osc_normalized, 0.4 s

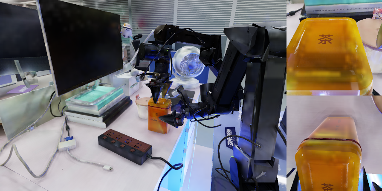R 297 59 143, -1 13 -99, -3 -99 -13, 87. L 271 65 81, 96 0 -29, 0 -100 -1, 87. Camera 109 639 377, 39 -85 -35, -91 -41 0

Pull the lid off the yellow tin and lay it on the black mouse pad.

[-0.003, 0.003, -0.035, -0.008, 0.002, 0.005, -1.00, -0.004, -0.002, -0.001, 0.000, 0.000, 0.000, -1.00]
